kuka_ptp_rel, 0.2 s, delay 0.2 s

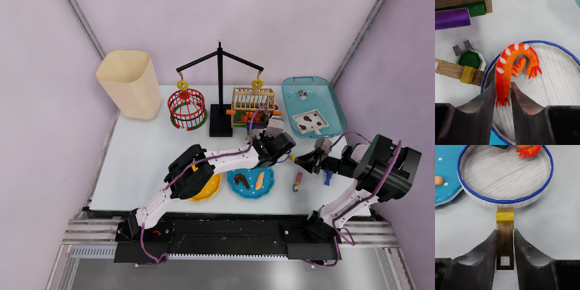R joints -34 104 46 -48 -73 -108, 276 -299 56, 47 84 -26, 87 -49 0, 17. L joints -64 137 108 -19 -39 -34, 341 -172 71, 81 -19 -56, -24 -97 -1, 16. Camera -123 9 849, 51 3 -86, 1 -100 -3

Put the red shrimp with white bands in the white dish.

R: GRIP(0.0)
L: PTP_REL {A1 -0.15, A2 -0.34, A3 -0.83, A4 0.39, A5 -0.11, A6 -0.10}
L: GRIP(0.0)
